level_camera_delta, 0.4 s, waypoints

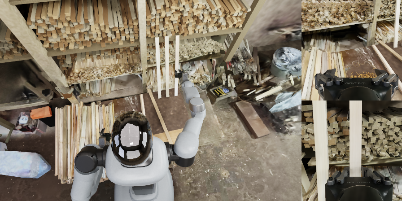R 247 1313 1031, -16 40 90, 98 0 18, 30. L -300 1330 473, 6 55 83, 100 -1 -7, 102. Camera 1597, 0 88 48, 100 0 0

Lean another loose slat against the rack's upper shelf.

R500498495500500500526 L525510512491497501454
